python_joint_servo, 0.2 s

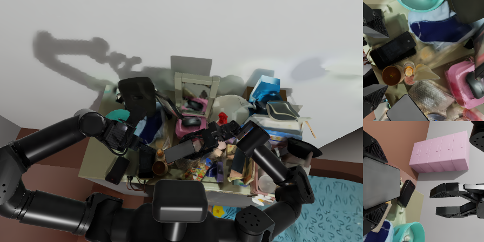R joints -51 -53 43 -121 -48 31 68, 315 -2 238, -34 84 -42, 93 37 -1, 68. L joints 6 129 28 -127 173 55 38, 307 176 257, 15 -19 -97, -39 -91 12, 79. Camera 35 -7 1129, 43 3 -90, 10 -99 2
right.servo_j([-0.882, -0.920, 0.749, -2.120, -0.841, 0.536, 1.190])
right.gripper.move(0.068)
left.servo_j([0.098, 2.250, 0.492, -2.216, 3.020, 0.951, 0.668])
left.gripper.move(0.079)

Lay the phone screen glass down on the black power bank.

right.gripper.move(0.052)
left.servo_j([0.243, 2.301, 0.671, -2.236, 2.832, 0.934, 0.528])
